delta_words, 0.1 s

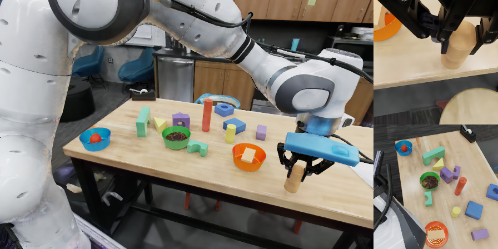R 322 416 434, 2 100 2, 89 -1 -45, 32. Camera 505, 1 50 86, 100 -2 0

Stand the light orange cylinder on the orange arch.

R left 23 up 35 away 31 tipnear 1 cw 1 tipleft 1 close 32
